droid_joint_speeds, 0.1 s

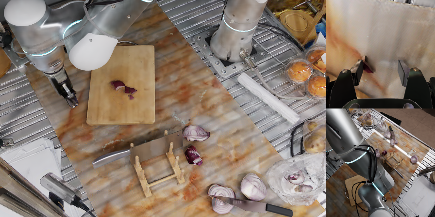R joints 17 -41 -15 99 17 48 -19, 644 -64 14, 0 1 -100, 20 -98 -1, 56. Camera 642 543 999, -25 -38 -89, -88 48 4

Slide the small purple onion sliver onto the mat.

[0.05, -0.02, -0.13, -0.03, 0.14, -0.08, 0.52, 0.42]
